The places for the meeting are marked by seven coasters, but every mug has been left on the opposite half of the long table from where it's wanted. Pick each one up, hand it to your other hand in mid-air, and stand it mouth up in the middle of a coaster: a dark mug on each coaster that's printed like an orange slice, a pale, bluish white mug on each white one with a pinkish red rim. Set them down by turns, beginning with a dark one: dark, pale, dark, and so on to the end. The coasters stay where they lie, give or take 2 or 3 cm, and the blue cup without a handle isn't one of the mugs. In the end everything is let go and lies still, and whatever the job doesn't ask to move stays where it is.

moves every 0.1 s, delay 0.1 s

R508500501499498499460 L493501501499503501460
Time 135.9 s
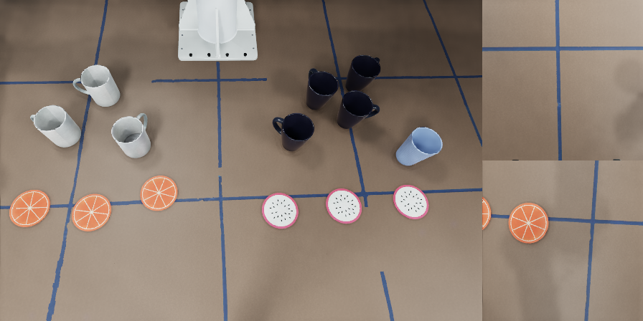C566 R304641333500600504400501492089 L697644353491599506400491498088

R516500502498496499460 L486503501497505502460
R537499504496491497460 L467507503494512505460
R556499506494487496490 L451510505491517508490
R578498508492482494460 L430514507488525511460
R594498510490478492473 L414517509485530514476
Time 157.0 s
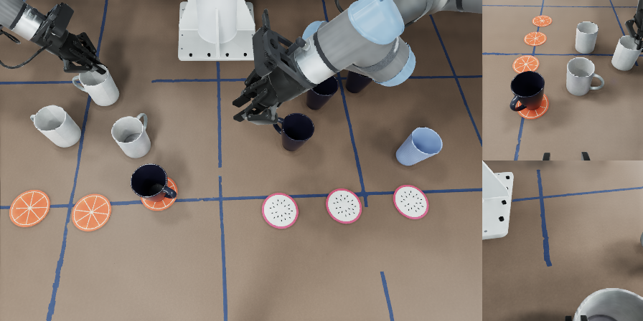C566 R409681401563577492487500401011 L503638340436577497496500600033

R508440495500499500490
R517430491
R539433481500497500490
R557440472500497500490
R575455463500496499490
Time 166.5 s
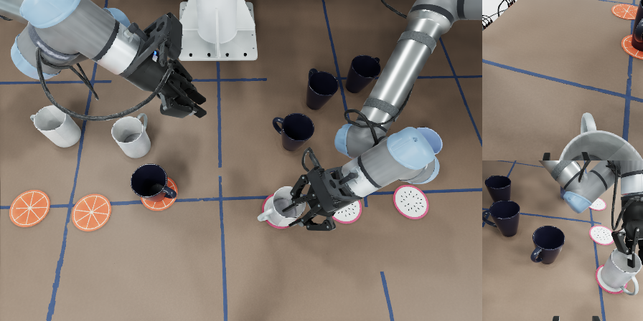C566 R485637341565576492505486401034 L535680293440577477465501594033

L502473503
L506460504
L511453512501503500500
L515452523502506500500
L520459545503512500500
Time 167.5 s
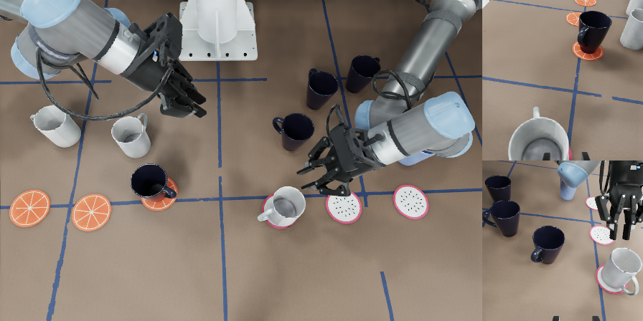C566 R485637341565576492505486401034 L542664314437577493483494598033

L528509586507523501500
L524516576507520501500
L517520556505515501500
L512522539504510500500
L508517524502506500500
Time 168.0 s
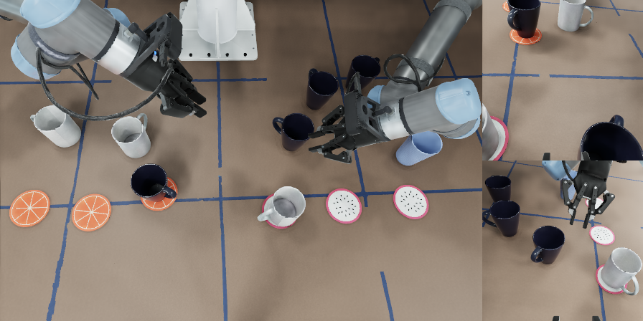C566 R485637341565576492505486401034 L550667337437576513505487599033

L505512514501504500500
L503507508
L502504504
L502502503
L501501502
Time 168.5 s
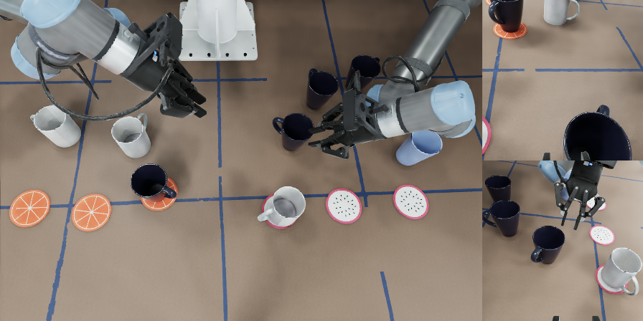C566 R485637341565576492505486401034 L551670342437576517510486599033

hold
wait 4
L495506501
L490512502
L483521504
L477528504
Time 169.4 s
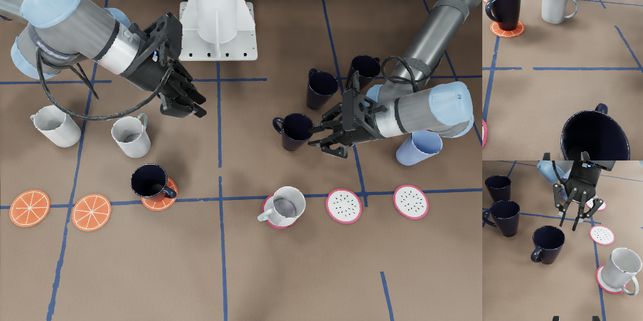C566 R485637341565576492505486401034 L551671343437576517510486599033

L476529505
L477528504
L481523504
L484519503
L489512502500499500466
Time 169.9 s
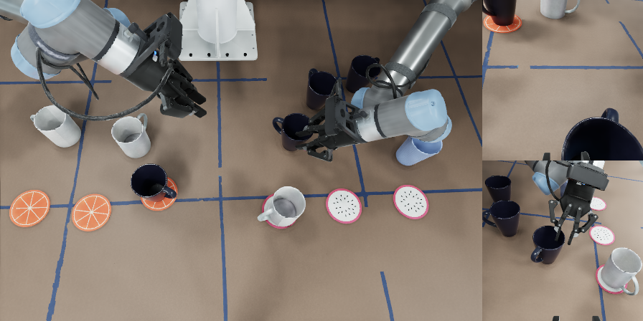C566 R485637341565576492505486401034 L544679344437576517510486599033

L493506501500499500466
L496501500500500500466
L498498499
L499498499500500500481
L499498499500500500489
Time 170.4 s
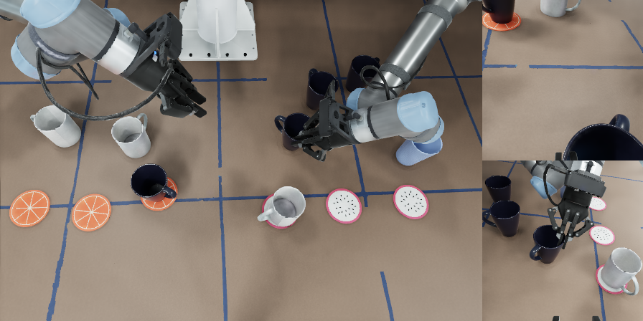C566 R485637341565576492505486401034 L543682345437576517509486599011

L499498499500500500489
L499498498500500501489
L499498498
L499498498
L500499498
hold
